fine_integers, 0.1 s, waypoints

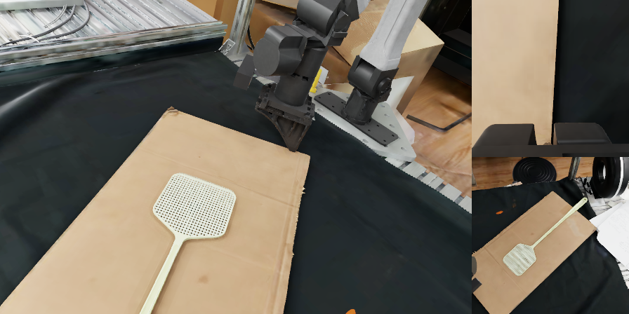R 233 3 25, 7 0 -100, -83 -55 -5, 0. Camera 797 283 445, -64 -46 -62, -70 67 23
23297,285,2455,-27415,14712,-915,0

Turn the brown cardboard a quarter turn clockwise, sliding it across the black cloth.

20709,-1206,2469,-27868,14483,-106,0
